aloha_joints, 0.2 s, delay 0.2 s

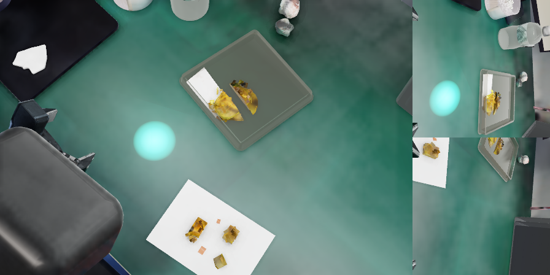R joints 57 -10 -3 -143 -6 30 4, 259 -231 116, 80 13 -58, 16 -99 0, 107. L joints 58 11 4 -143 7 29 -3, 253 231 111, 80 -12 -58, -15 -99 0, 107. Camera 89 -216 1227, 26 22 -94, 64 -77 0
[1.008, 0.191, 0.070, -2.490, 0.127, 0.514, -0.048, 1.00, 0.990, -0.171, -0.060, -2.487, -0.097, 0.519, 0.068, 1.00]

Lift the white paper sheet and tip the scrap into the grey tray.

[0.929, 0.177, -0.079, -2.563, 0.129, 0.744, 0.131, 0.75, 0.910, -0.201, 0.001, -2.553, -0.136, 0.748, -0.031, 0.75]
